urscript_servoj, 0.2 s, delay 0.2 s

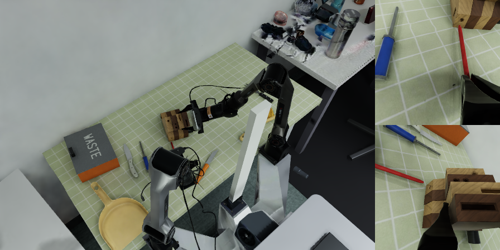R joints 26 98 -31 -25 -34 -30, 331 -74 92, 63 57 -53, 76 -31 57, 64. L joints -70 102 -22 -53 -37 8, 210 51 25, 63 -34 -70, -38 -92 11, 6. Camera -321 443 1147, 47 -39 -79, -64 -77 0
servoj([0.4592, 1.7157, -0.5325, -0.4421, -0.5988, -0.5186]) # right
rq_move(93) # right
servoj([-1.2279, 1.7760, -0.3920, -0.9293, -0.6440, 0.1397]) # left
rq_move(239) # left

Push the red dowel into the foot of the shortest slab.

rq_move(122) # right
servoj([-1.2256, 1.7748, -0.4073, -0.9216, -0.6287, 0.1363]) # left
rq_move(255) # left
